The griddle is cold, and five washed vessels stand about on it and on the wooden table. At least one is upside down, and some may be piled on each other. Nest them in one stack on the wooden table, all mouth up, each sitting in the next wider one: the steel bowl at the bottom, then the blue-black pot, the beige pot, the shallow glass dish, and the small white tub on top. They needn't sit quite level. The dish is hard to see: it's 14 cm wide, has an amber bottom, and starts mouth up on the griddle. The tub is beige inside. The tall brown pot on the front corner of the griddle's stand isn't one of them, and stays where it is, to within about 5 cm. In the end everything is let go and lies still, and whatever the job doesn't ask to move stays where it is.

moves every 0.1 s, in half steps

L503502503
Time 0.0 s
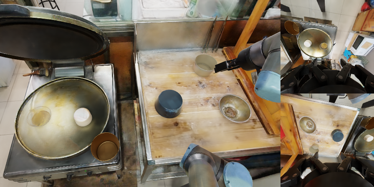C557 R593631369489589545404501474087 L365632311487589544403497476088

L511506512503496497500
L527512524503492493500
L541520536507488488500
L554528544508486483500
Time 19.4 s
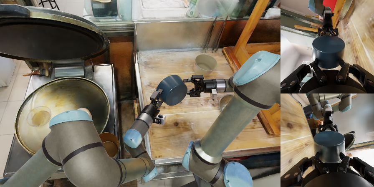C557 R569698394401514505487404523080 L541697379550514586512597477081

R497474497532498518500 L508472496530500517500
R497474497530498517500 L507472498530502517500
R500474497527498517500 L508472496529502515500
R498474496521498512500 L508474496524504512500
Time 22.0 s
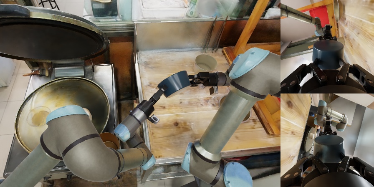C557 R568682393402490484514404474080 L542681379567490573486596526081

R498488496526480506500 L505488497520520519500
R498492496528480507500 L505494497520520519500
R499498494528482507500 L504500498520518519500
R501502496528482507500 L503502500521518522500
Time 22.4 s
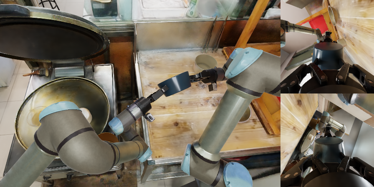C557 R568681392405490471521411460080 L542680378577490563479589540081

R501508496527482504500 L503510497520518524500
R501510498527482504500 L503514497520518524500
R501514496529484503500 L503518497518516522500
R503518497529484503500 L501522498517516524500
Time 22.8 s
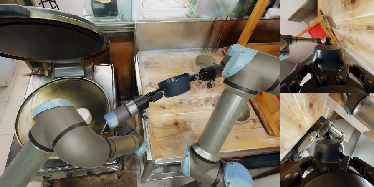C557 R569683392409495460528420447080 L542682378584494553472580553081

R503522497530484501500 L501526498517514524500
R503522497529484503500 L501526498518514525500
R501524496530484501500 L501524498518514525500
R501524496530486501500 L501526498517514527500
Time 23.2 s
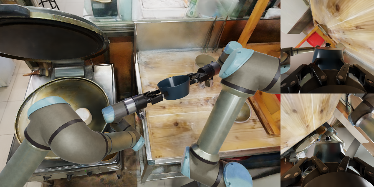C557 R569687392413503451534432435080 L543687377589503545465568565081

R501524496531486500500 L500524500517512527500
R503522497531486500500 L500524500517510527500
R501520498531486500500 L498526499516510528500
R501520498531488500500 L498524499516510528500
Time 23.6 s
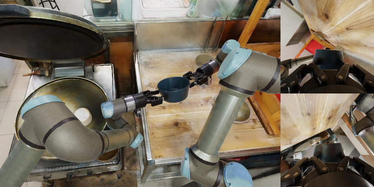C557 R570692392417514445540446426080 L543692377591514539460554574081

R501520496532490498500 L498524499516510528500
R501522496532490498500 L498522499516510528500
R501522496532492498500 L498522499516508528500
R501522498532492498500 L497522500516508528500
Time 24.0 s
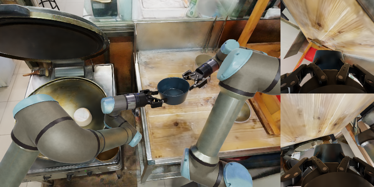C557 R570696391421526445544462419080 L542696376590527536456538581081

R503520497534492496500 L498522499516506528500
R503522497532492495500 L500524497514506530500
R501522496532494495500 L500522497514504530500
R501524498532496495500 L500522500514504530500
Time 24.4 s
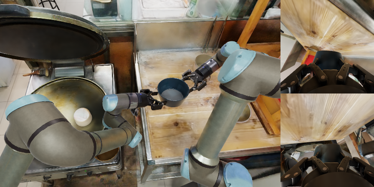C557 R571701391424540449546478414080 L542701376585540536454522586081

R501522498534496496500 L501522498514504530500
R503522497531496497500 L501522498516502528500
R501522496527498499500 L500520497514502524500
R500524497523500498500 L500520500511500522500
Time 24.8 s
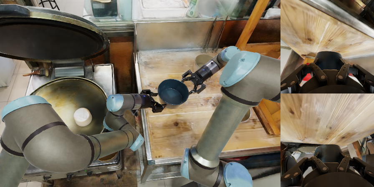C557 R571704391426550456547493412080 L542705376578550538453507588081

R500524497517500498500 L500522500507500516500
R501524498511500499500 L500522500507500511500
R500526497 L501524498505500504500
R498528499 L502528501
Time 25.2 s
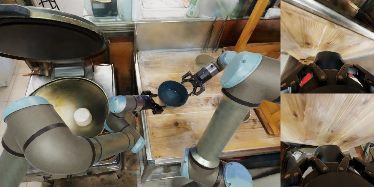C557 R571710391426554460547500412080 L542710376574554540452500588080

R498522499 L503522500
R498520499 L503520500
R500520497 L503518500
R500522497 L503520500
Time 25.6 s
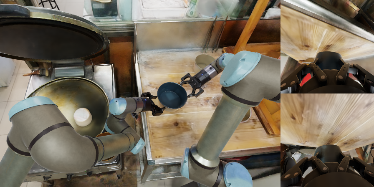C557 R571713391426554460547500412080 L542714376574554540452500588080

R498520499 L502518501
R498518499 L502516501
R498518499 L502516501
R500516497 L503514500
